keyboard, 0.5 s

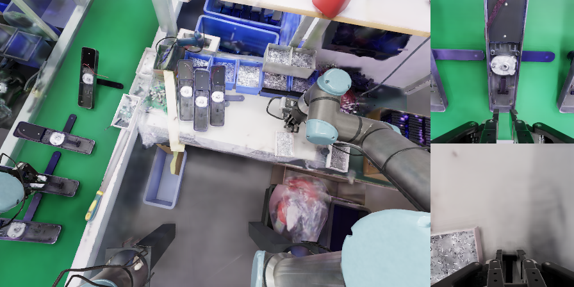R 326 729 269, 0 100 -1, 20 1 98, 24. L -556 625 9, 9 100 -2, 23 0 97, 18. Camera 746, 2 97 24, 100 -2 0

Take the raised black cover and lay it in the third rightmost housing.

R> d1 r11 s3 x24
